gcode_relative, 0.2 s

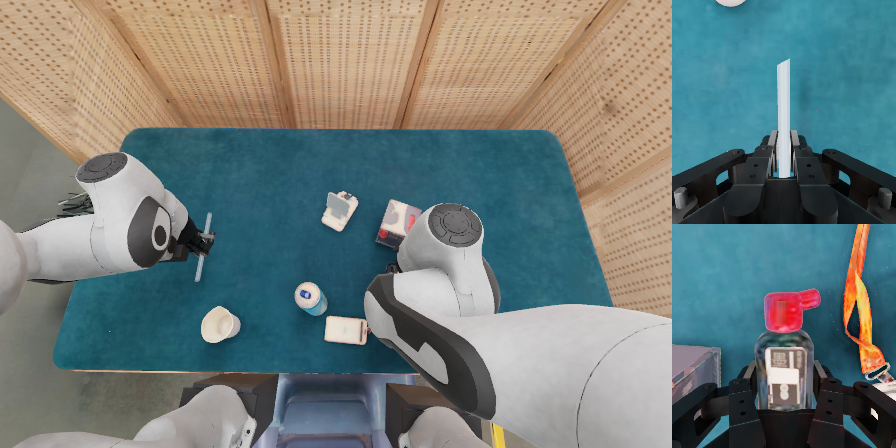R 347 -150 78, -1 0 -100, -98 20 0, 44. L 365 347 76, -10 -2 -99, -12 99 -1, 10. Camera 196 -7 761, 36 4 -93, 9 -100 -1

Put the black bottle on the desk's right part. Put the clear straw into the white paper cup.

T1 G91 G1 X-0.3 Y-24.2 Z0.0 A0.0 B0.0 C0.0 S4.2
T2 G91 G1 X-12.3 Y-6.6 Z20.9 A-1.7 B4.6 C1.9 S0.3
